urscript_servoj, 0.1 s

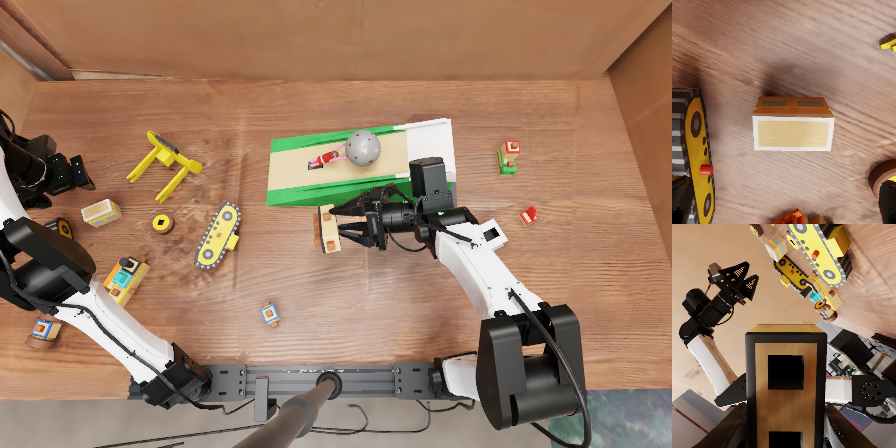R joints 10 89 50 -16 -73 80, 287 -35 189, 2 97 -24, -68 -16 -71, 31. L joints 35 134 132 -85 1 10, 374 519 127, 5 0 -100, 43 -90 2, 87. Camera 53 -33 850, 33 0 -95, -1 -100 0
servoj([0.1755, 1.5472, 0.8645, -0.2709, -1.2761, 1.4016]) # right
rq_move(164) # right
servoj([0.6155, 2.3413, 2.2979, -1.4915, 0.0209, 0.1687]) # left
rq_move(1) # left

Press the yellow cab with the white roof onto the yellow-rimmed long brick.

rq_move(255) # right
servoj([0.6094, 2.3483, 2.2340, -1.4515, -0.0020, 0.1800]) # left
